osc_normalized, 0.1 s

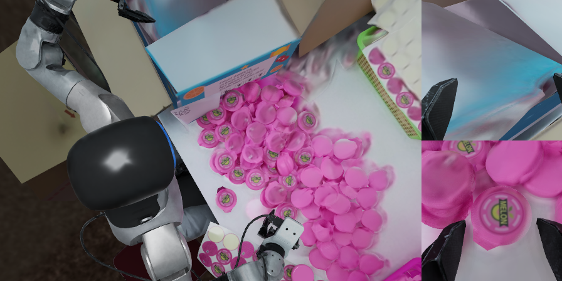R 265 -206 19, 60 43 -67, 58 -82 -1, 62. L 162 358 238, 70 -37 -61, -45 -89 3, 82. Camera 109 -87 938, 7 16 -99, 92 -40 0

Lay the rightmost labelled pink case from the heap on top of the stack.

[0.000, 0.000, 0.000, 0.000, 0.000, 0.000, -0.48, 0.000, 0.000, 0.000, 0.000, 0.000, 0.000, -1.00]
